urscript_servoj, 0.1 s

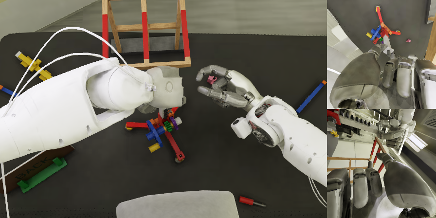R joints 68 -48 2 85 -20 3 22, 502 -50 239, -6 99 15, -90 -12 42, 25, tips -49 -74 196, -45 -105 196, -28 -73 100, -8 -77 94, 10 -85 84. L joints 129 -36 -34 102 -106 11 21, 443 43 265, 25 9 -96, 43 -90 2, 22, tips -48 77 193, -47 109 192, -28 77 99, -7 79 94, 11 85 83. Camera 170 35 1015, 32 1 -95, 2 -100 0
servoj([1.1795, -0.8374, 0.0315, 1.4878, -0.3488, 0.0567, 0.3761]) # right
rq_move(188) # right
set_thumb([-0.049, -0.074, 0.196]) # right
set_index([-0.045, -0.105, 0.196]) # right
set_middle([-0.028, -0.073, 0.100]) # right
set_ring([-0.008, -0.077, 0.094]) # right
set_little([0.010, -0.085, 0.084]) # right
servoj([2.2583, -0.6365, -0.6014, 1.7854, -1.8484, 0.1881, 0.3735]) # left
rq_move(195) # left
set_thumb([-0.048, 0.077, 0.193]) # left
set_index([-0.047, 0.109, 0.192]) # left
set_middle([-0.028, 0.077, 0.099]) # left
set_ring([-0.007, 0.079, 0.094]) # left
set_little([0.011, 0.085, 0.083]) # left

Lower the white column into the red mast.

rq_move(180) # right
set_thumb([-0.048, -0.074, 0.196]) # right
set_index([-0.045, -0.104, 0.196]) # right
set_middle([-0.028, -0.073, 0.099]) # right
rq_move(255) # left
